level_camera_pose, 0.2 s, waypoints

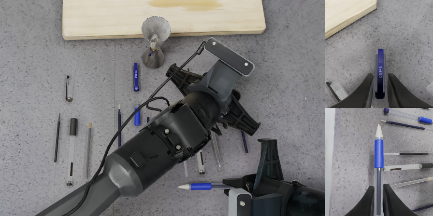R 143 646 81, -48 82 31, -3 -36 93, 9. L 142 660 250, 43 72 54, 80 -2 -60, 14. Camera 718, 5 95 30, 100 -6 0
R536662270452582531497464593009 L536665312543572554580498440014

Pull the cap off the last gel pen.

R536662270453583529496466594000 L544659319540567562589488456000
